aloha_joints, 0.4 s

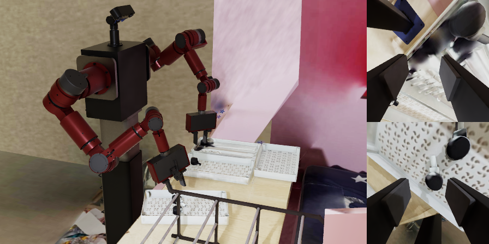R joints 136 -85 67 88 26 -112 -114, 442 -379 79, 24 15 -96, -56 -79 -26, 47. L joints -38 112 78 -86 -9 -40 26, 375 135 57, -3 -3 -100, 69 72 -4, 42. Camera 938 -1681 851, -32 88 -34, 94 34 0
[-0.663, 1.953, 1.364, -1.498, -0.160, -0.698, 0.461, 0.54, 2.373, -1.483, 1.172, 1.543, 0.454, -1.953, -1.995, 0.60]

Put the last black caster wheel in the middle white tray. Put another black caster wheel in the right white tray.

[-0.778, 1.930, 1.490, -1.715, -0.340, -0.621, 0.726, 0.53, 2.373, -1.483, 1.172, 1.543, 0.454, -1.953, -1.995, 0.60]
